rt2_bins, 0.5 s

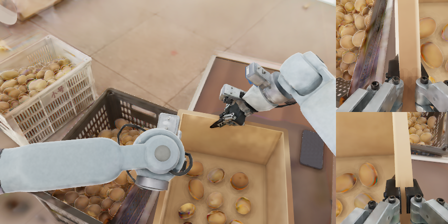R 632 -192 219, 17 58 -80, 97 -26 2, 5. L 511 -59 206, 46 -10 -88, -26 -97 -2, 6. Camera 68 -26 926, 66 -4 -75, -6 -100 0

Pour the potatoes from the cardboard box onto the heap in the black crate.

0 181 167 187 151 97 110 255 191 175 184 152 97 109 255
